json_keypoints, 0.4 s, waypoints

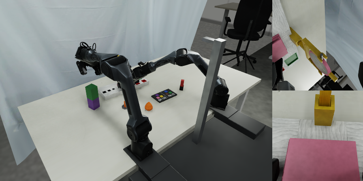R 480 46 45, 72 -1 -70, -1 -100 0, 94. L 505 206 222, 52 -60 -61, 75 -3 66, 95. Camera -481 634 722, 69 -48 -54, -58 -82 0
{"right": {"points": [394.2, 47.2, 128.9, 481.0, 103.4, 45.3, 479.4, -10.9, 45.1]}, "left": {"points": [443.2, 277.1, 296.1, 548.4, 203.8, 260.4, 462.1, 207.4, 184.3]}}

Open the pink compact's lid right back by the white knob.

{"right": {"points": [368.4, 43.3, 156.4, 455.5, 98.5, 72.2, 452.0, -16.4, 71.8]}, "left": {"points": [443.2, 277.0, 296.2, 548.8, 203.7, 260.9, 461.8, 207.4, 184.1]}}
